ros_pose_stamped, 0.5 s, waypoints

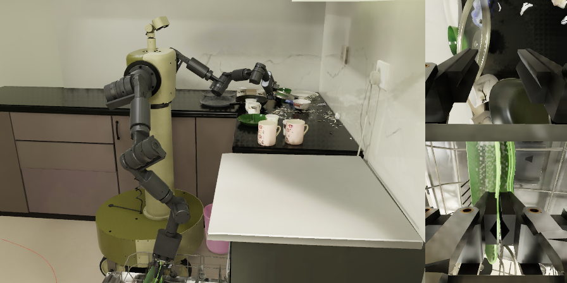R 125 -550 393, -27 -3 -96, 96 3 -27, 3. L 610 477 926, 27 76 -59, -20 -56 -80, 40. Camera 480 -1775 1431, -10 93 -34, 99 11 0
right_pose: {position: {x: 0.1249, y: -0.5501, z: 0.3926}, orientation: {x: -0.687, y: -0.713, z: 0.108, w: 0.088}}
right_gripper: {position: 0.0030}
left_pose: {position: {x: 0.6097, y: 0.4774, z: 0.9258}, orientation: {x: -0.880, y: 0.152, z: -0.078, w: 0.444}}
left_gripper: {position: 0.0400}

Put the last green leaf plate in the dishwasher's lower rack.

right_pose: {position: {x: 0.1152, y: -0.5554, z: 0.3539}, orientation: {x: -0.687, y: -0.714, z: 0.105, w: 0.085}}
right_gripper: {position: 0.0000}
left_pose: {position: {x: 0.6086, y: 0.4756, z: 0.9257}, orientation: {x: -0.881, y: 0.152, z: -0.076, w: 0.442}}
left_gripper: {position: 0.0404}
